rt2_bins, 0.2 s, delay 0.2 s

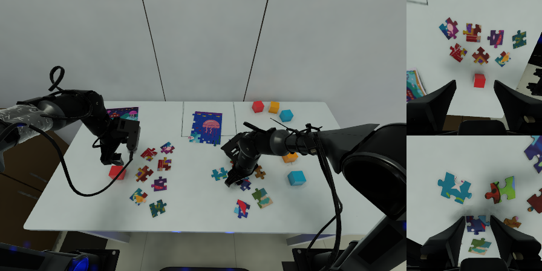R 266 -130 21, 0 0 -100, 67 -74 1, 52. L 309 272 127, -1 0 -100, -100 -10 1, 80. Camera 9 0 617, 60 1 -80, 0 -100 -1

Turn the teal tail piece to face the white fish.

0 128 109 139 128 128 128 124 126 111 126 128 129 147 47
